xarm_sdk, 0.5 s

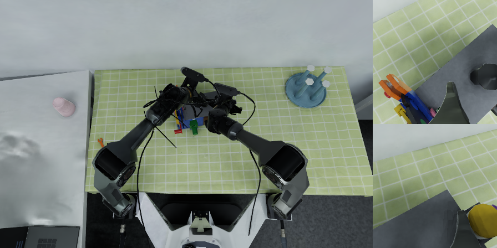R 406 -114 132, 68 -24 -69, -34 -94 0, 31. L 392 11 199, 43 -28 -86, -50 -87 3, 47. Camera -4 -1 999, 33 5 -94, 0 -100 -6
right.set_servo_cartesian([405.6, -114.3, 131.8, -179.9, -46.0, -20.0])
right.set_gripper_position(262)
left.set_servo_cartesian([392.5, 10.8, 198.9, 178.2, -30.7, -29.2])
left.set_gripper_position(395)

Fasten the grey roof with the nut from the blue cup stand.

right.set_servo_cartesian([405.7, -114.9, 131.5, -179.7, -45.9, -20.0])
right.set_gripper_position(389)
left.set_servo_cartesian([392.6, 10.6, 199.0, 178.3, -30.8, -29.2])
left.set_gripper_position(400)
